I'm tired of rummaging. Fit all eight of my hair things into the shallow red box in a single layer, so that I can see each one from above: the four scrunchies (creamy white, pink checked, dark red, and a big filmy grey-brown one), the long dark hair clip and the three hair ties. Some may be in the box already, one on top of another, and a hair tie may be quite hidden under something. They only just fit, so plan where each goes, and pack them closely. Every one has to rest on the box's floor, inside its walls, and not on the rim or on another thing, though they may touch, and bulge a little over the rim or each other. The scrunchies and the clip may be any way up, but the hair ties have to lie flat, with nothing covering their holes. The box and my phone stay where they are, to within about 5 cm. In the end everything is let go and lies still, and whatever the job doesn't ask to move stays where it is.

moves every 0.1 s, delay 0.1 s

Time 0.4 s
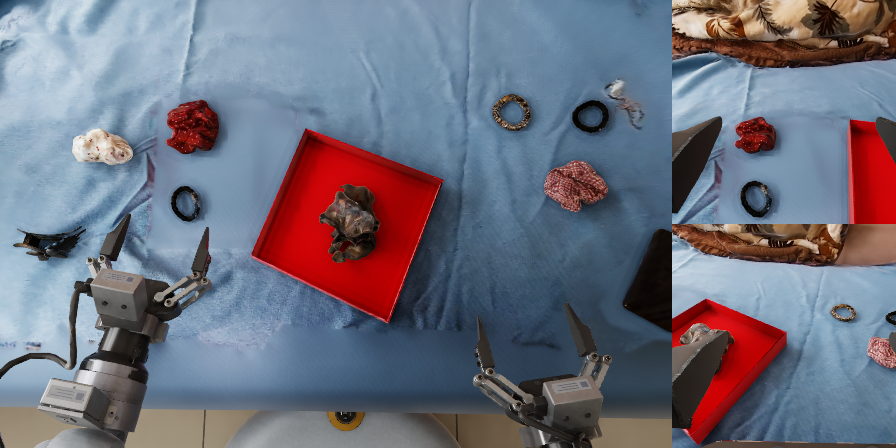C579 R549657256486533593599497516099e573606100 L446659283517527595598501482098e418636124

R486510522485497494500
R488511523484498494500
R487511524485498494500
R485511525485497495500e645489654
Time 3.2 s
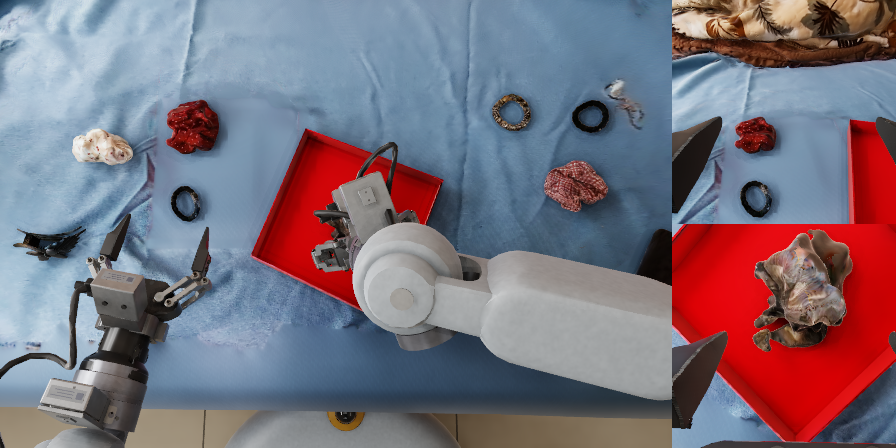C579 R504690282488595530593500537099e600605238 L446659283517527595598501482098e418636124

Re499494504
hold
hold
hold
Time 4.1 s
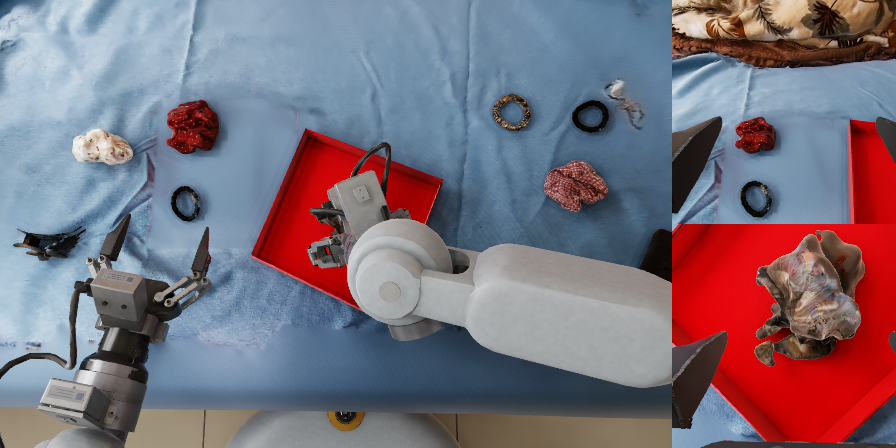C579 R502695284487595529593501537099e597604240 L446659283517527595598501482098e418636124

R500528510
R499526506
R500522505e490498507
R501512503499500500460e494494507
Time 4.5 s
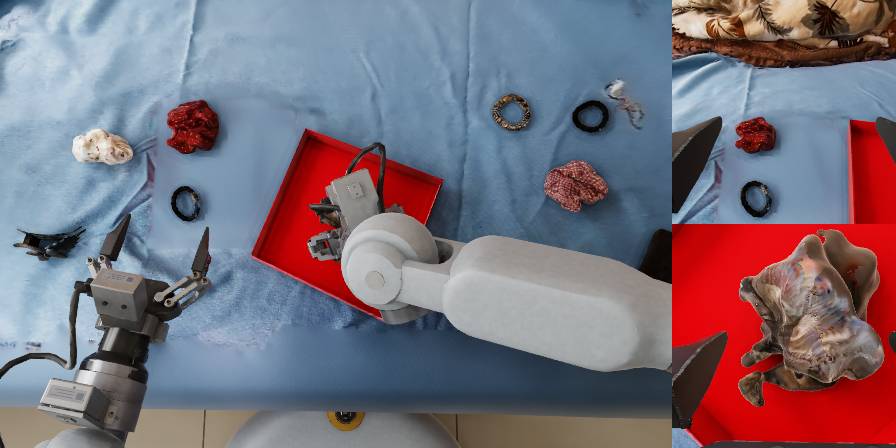C579 R501707288488595529593500537099e593606242 L446659283517527595598501482098e418636124

R503503503500500499460
R502500502500500499466
R501501501500500500477
R501500501500500500477
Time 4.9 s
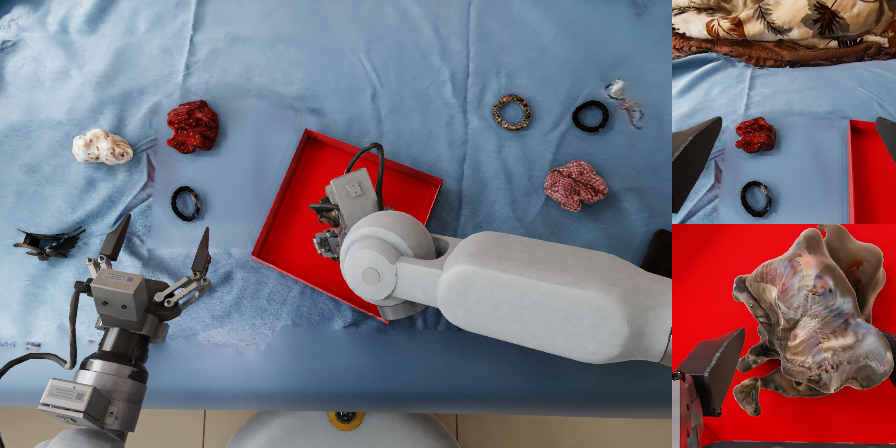C579 R501709288488595529593500537079e592605244 L446659283517527595598501482098e418636124

R502500500500500500477
R502492500
R501483500
R498476500
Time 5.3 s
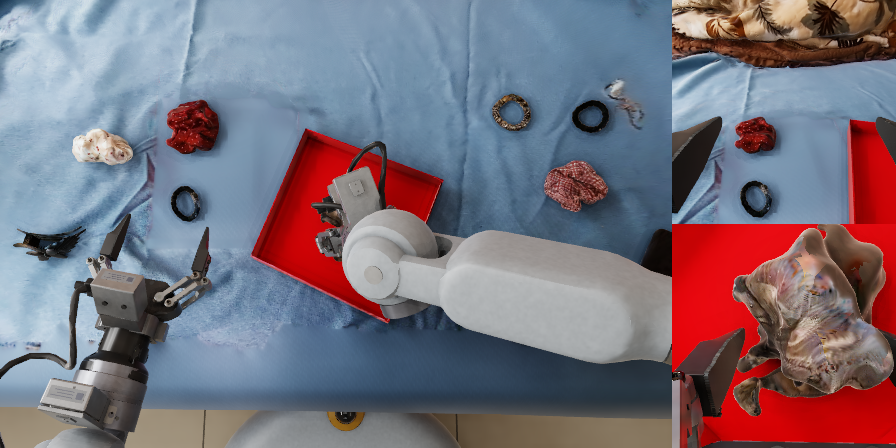C579 R502707288489595529593500537079e592603244 L446659283517527595598501482098e418636124

R496475501e502481507
R497484500e500485507
R498493501
R499500498
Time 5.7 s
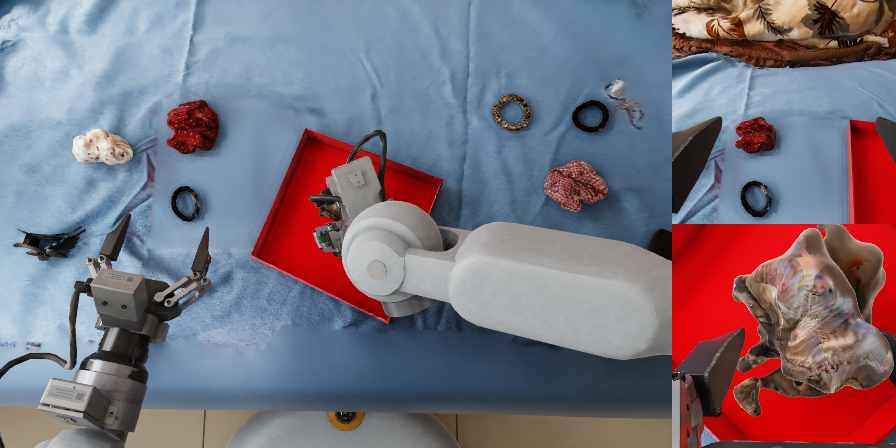C579 R502700289488595529593500537079e593599246 L446659283517527595598501482098e418636124

hold
R498499499
R498499499
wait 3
R494500507500498500490 L497502500498500502500
R488500514500496500490 L493504500496501504500
R483500525501495499490 L488504500494502506495
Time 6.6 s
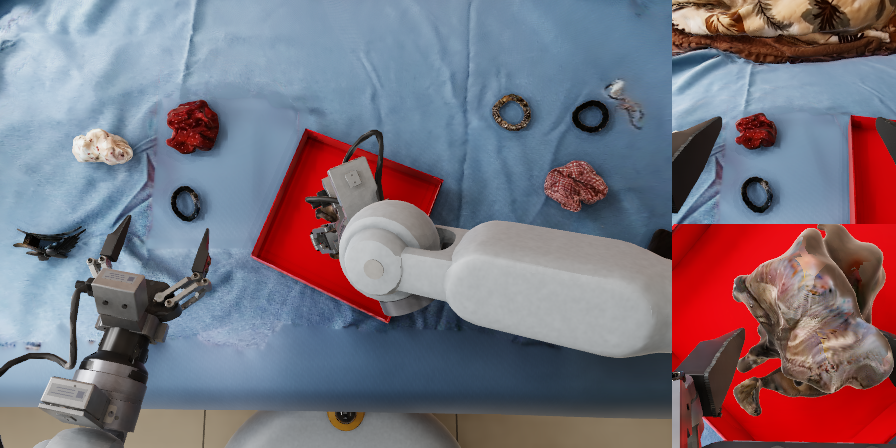C579 R499700289487595528592501540079e591598247 L445661283517530594598502482098e417636124

R480500531501495499490e473486518 L487505500492502506495
R478500533501494500490e470481520 L486504500492502507500
R491500524501496499490 L492501501495502504500
R497513518501498498490 L488504500493503506500
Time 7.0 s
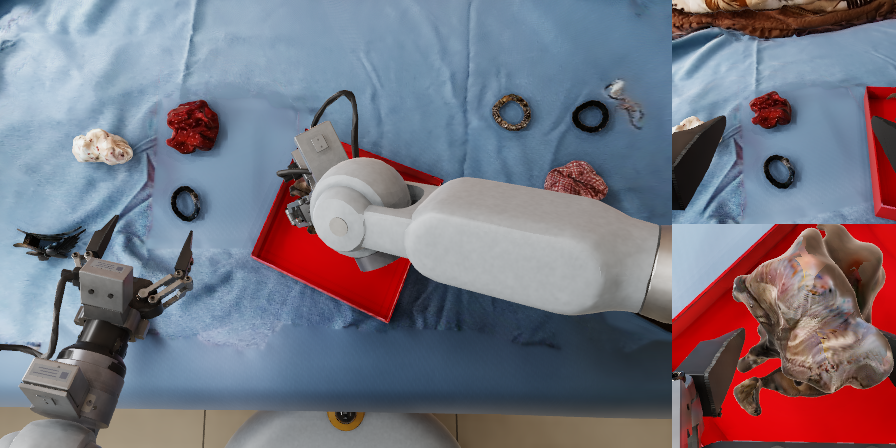C579 R490700299484595527588501547079e582594253 L440663283516541590597509479094e410635128

R492524515500497499490e477499508 L481509499488504509500e463494521
R495525509e479497507 L476508500486505511494e454490528
R504519508 L476508501486506511493
R505510505501501499517 L477509501487507510492
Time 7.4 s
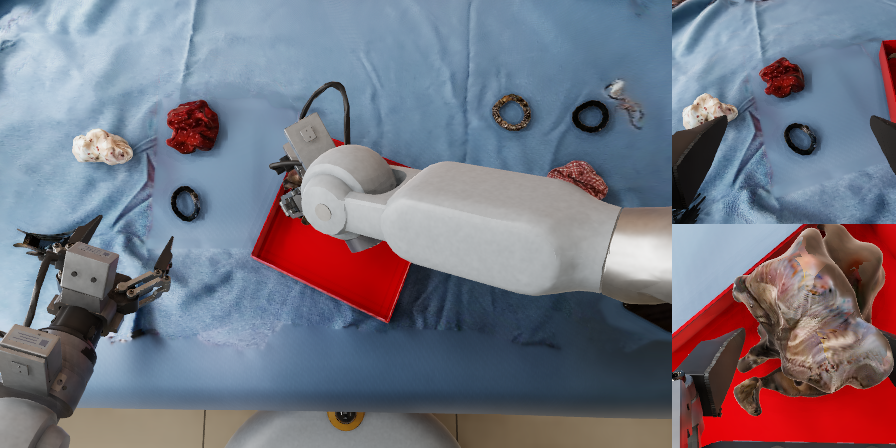C579 R488707304483595527586501550079e575593256 L433668282515558580594516471091e394630138

R502505501500501499517 L473512500487507512495
R501502500500500499514e494490504 L473514498486508512494e432419556
R501502499500500500505e494488505 L473513499486509512500e452425553
R504492500 L472512500487510511494
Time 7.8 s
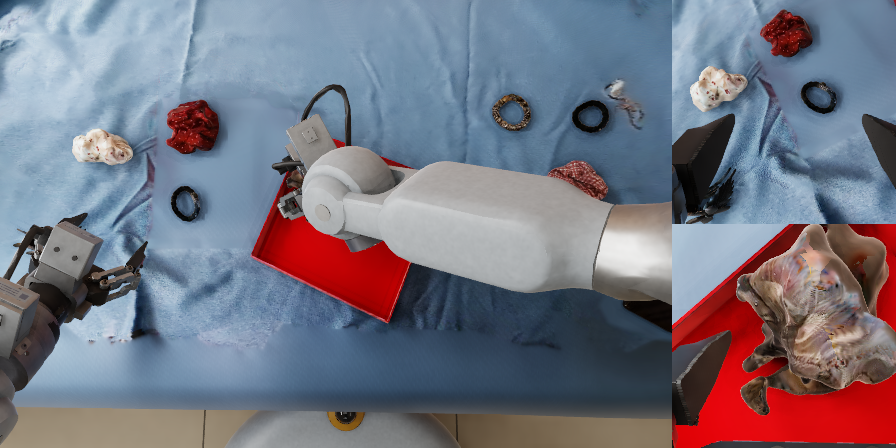C579 R488709304484595527587501549095e574592256 L423672282513575565587522456083e365603159

R505484496 L472513499488510510500
R502472494 L475512499490509508494
R502465494 L478510500491508506500e494473522
R501465494e508470503 L481508500492507505500
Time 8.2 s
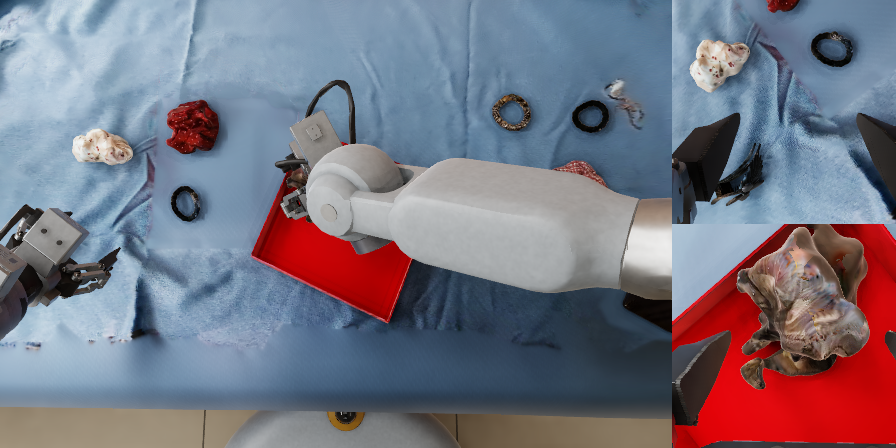C579 R490701303485595527587500549095e577587257 L414677281512586550576524440077e358585173

R499471496e503471504 L478507501493508506500
R500476498 L477509500491510507500
R502488499 L475510501490511507494
R501496500 L474509502491512507494
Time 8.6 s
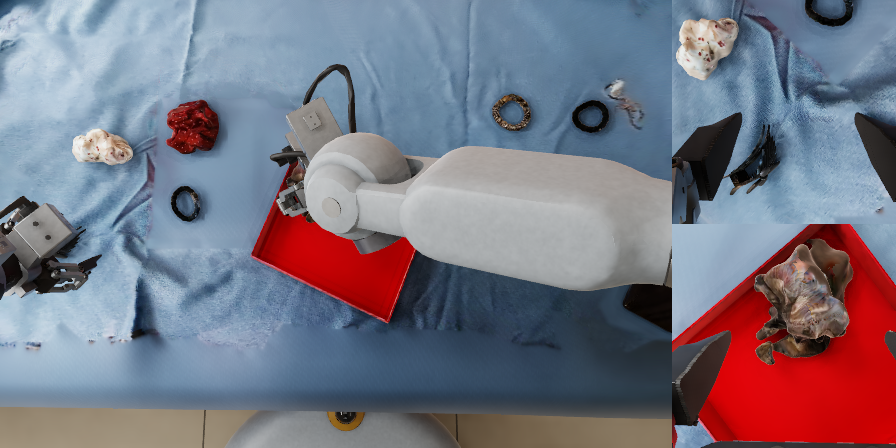C579 R490691301484595527587500550095e579578258 L408681280512591540566523428076e357580178

Re493487503 L477510502492512505493
Re492484504 L478511501492512504495
L476511500492513504494
R502501500 L478510500493514503500
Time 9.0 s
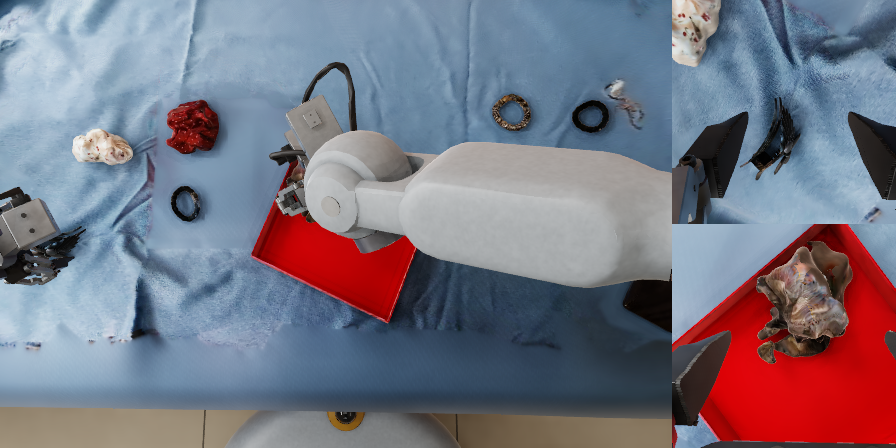C579 R490690301484595527587501550095e578574258 L398685280510597524546517413067e358583184

L477510500493513502495
Re493489503 L478511500493514502500
Re493488503 L478510500494513502495
L481509500495511501500
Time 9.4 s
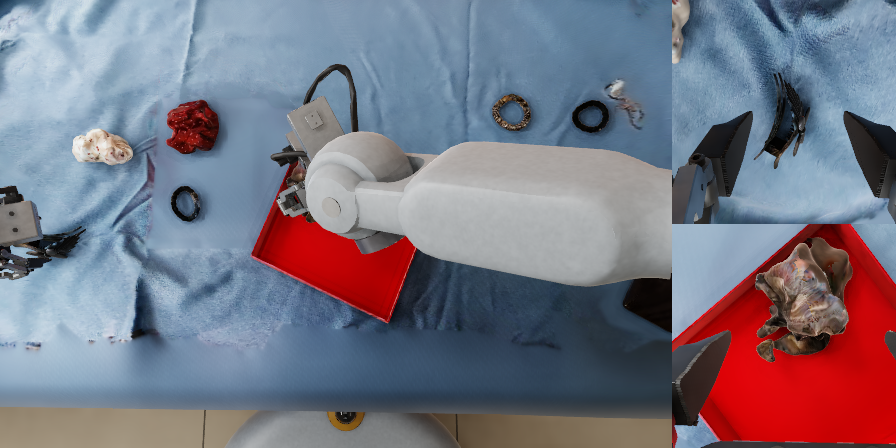C579 R490690301484595527587501550095e578573259 L389690280510599512525509404062e359587188

L485506500496508501500
L488505500497507500500
L491505500498506500500
Re494492502 L491505500498505501500
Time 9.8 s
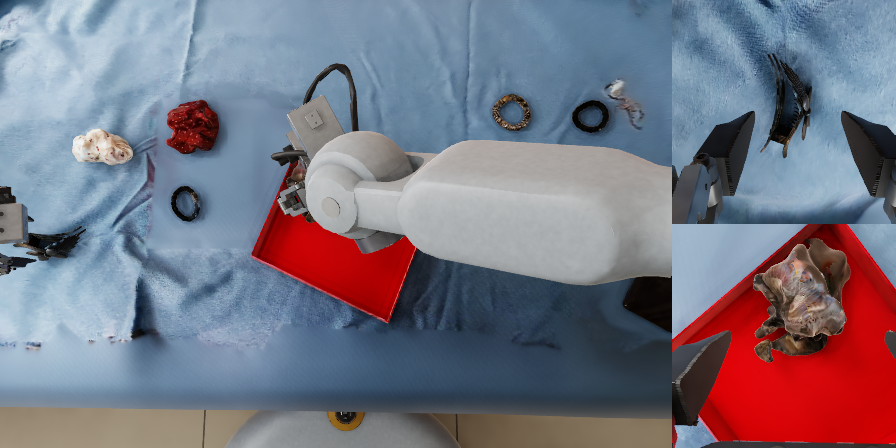C579 R490690301484595527587500550095e577572259 L384692280511599506513505401059e360589191

Re494491502 L493504499497505500500
L494503500498504500500
L493503500498504500500
L494503499498505500500
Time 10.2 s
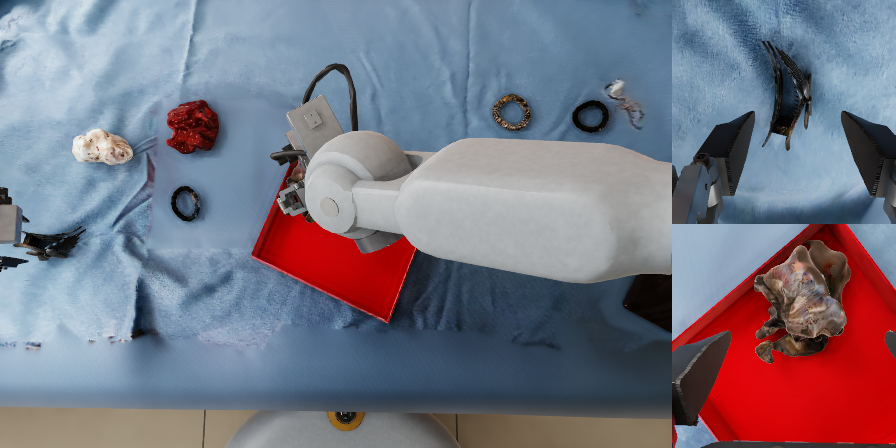C579 R490690301484595527587500550095e576570259 L381693280510599502506502400059e361591193

L495503500499503500500
L497501500
hold
hold
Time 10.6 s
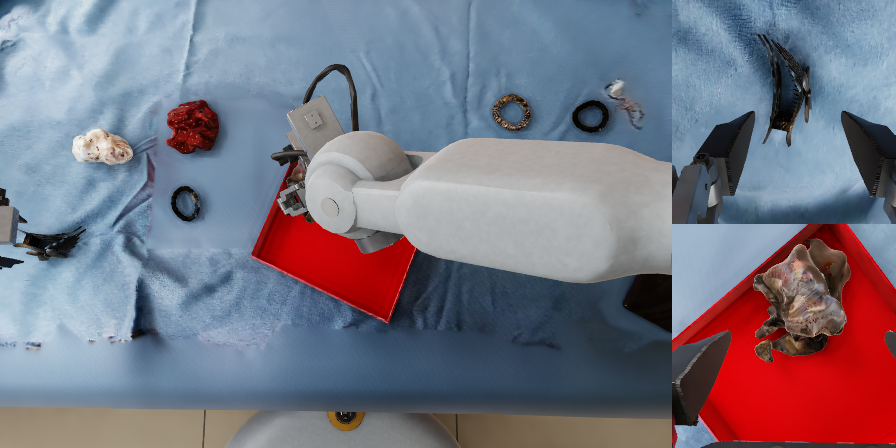C579 R490690301484595527587500550095e576570259 L380694280511599501502500400059e361591194

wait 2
L500506501
L500513502
L501522503
L501528502
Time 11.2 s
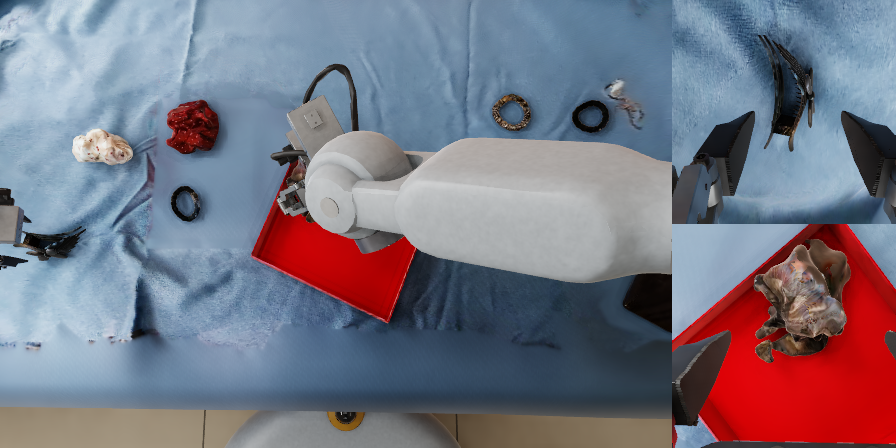C579 R490690301484595527587500550095e576569259 L380697281511599501502500400059e362593195

L502528501
L501527499
L501521500
L500517499
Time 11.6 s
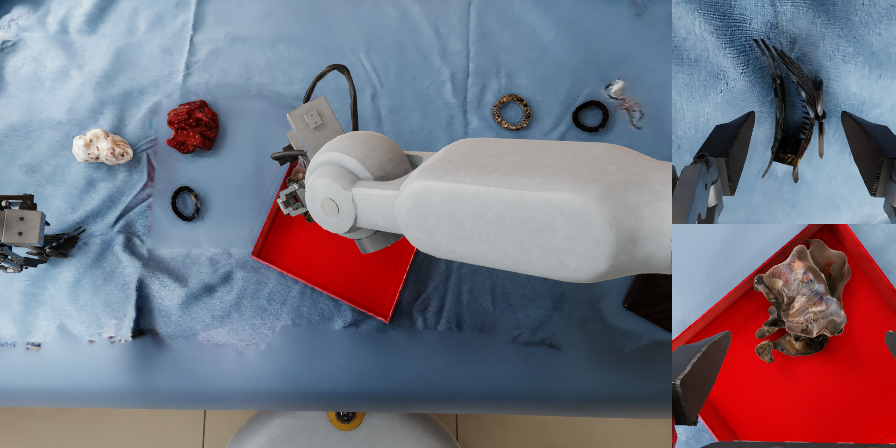C579 R490690301484595527587500550095e576569259 L381708281511599500502500400059e364597198

L500509500500499500460
L499504499500499500460
L499501501500499500463
L500500501500500500476
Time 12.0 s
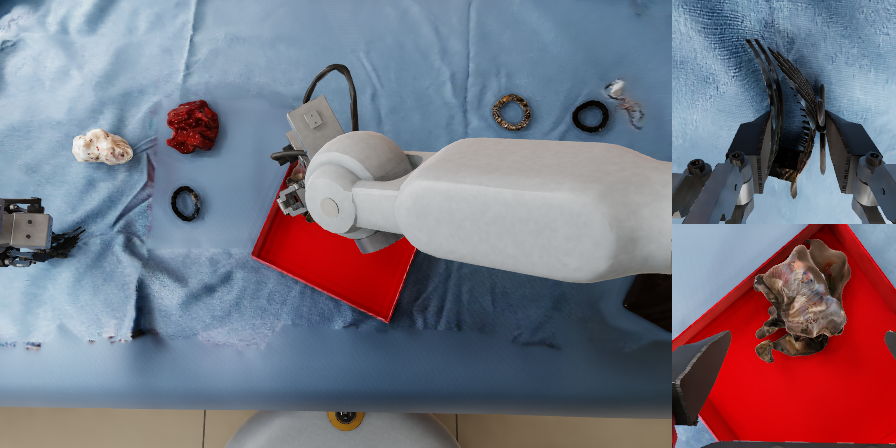C579 R490690301484595527587500550095e576569259 L381711281511599500502500400036e364599199

L500500501500500500476
L500500500500500500476
L500492500
L500483500
L499476501
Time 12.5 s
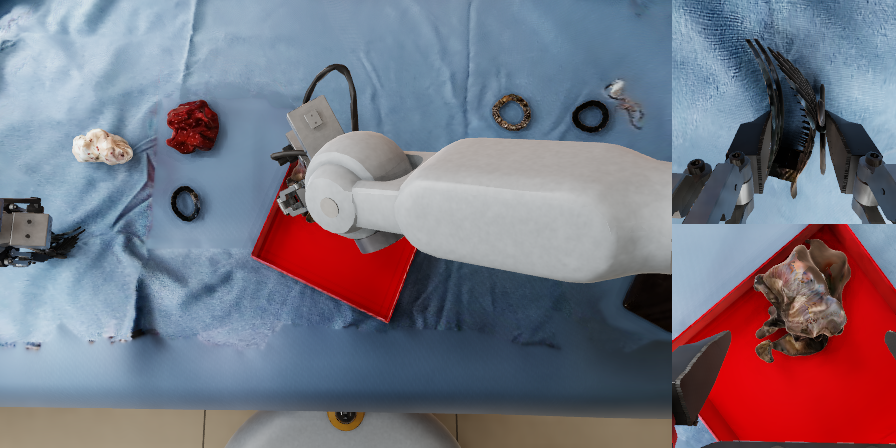C579 R490690301484595527587500550095e576569259 L381710281511599500502500400036e364599199

L500476501
L501486501
L501495501
hold
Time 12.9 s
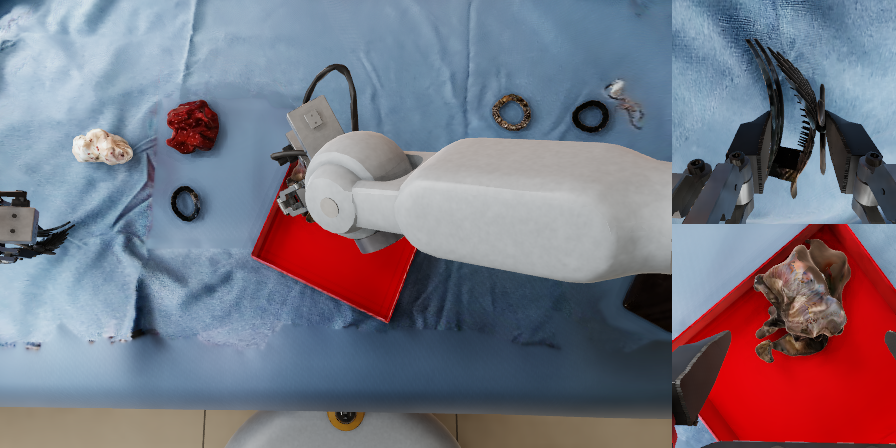C579 R490690301484595527587500550095e576569259 L381703281511599500502500400036e363596197

hold
R508501503499499499500 L507499499500503500490
R517502507 L514498500500506500490
R528502515499500498490 L526498500500511501490
R532503516499500498490 L535498501501514501490
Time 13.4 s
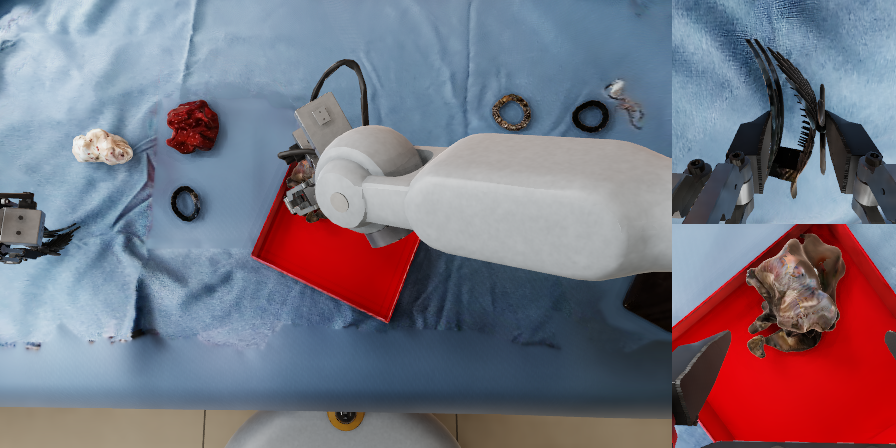C579 R494691302484595525586501551094e577568259 L384702281510600500497500400036e363596198

R523501513500500499493 L529499500501511500490
R522502511499500499492e503488499 L527498500500511500490
R523502511499499498493e501485499 L530498500500514501490
R524501514500500498495 L532498501500513500490
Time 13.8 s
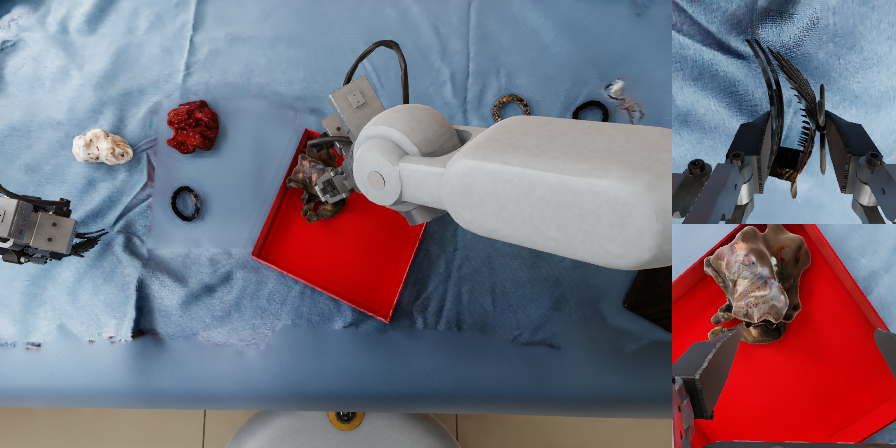C579 R503691306485596523585501552083e581566258 L396702281508600499480500402036e364597200

R523501512499500498493 L531498499500513500490
R525502512499499498494e502488499 L532498500500514500490
R522501512500500499495e498485500 L531498500500512500490
R523501513500500498493 L530498501500512500490
